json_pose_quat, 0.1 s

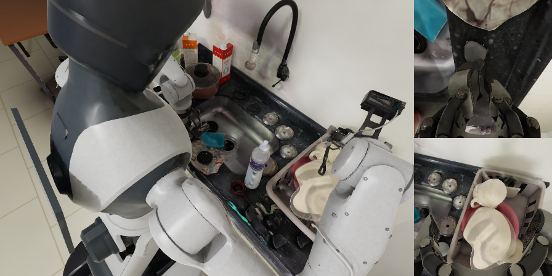R 459 -349 325, 80 23 -56, 27 -96 -1, 121. L 245 156 33, 0 0 -100, -100 -8 0, 0. Camera -55 -353 777, 39 45 -81, 77 -64 1
{"right": {"position": [0.459, -0.349, 0.325], "rotation": [0.068, -0.874, -0.116, -0.467], "gripper": 0.121}, "left": {"position": [0.245, 0.156, 0.033], "rotation": [0.001, 0.734, -0.680, 0.002], "gripper": 0.000}}

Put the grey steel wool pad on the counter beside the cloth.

{"left": {"rotation": [0.001, 0.734, -0.679, 0.003]}}
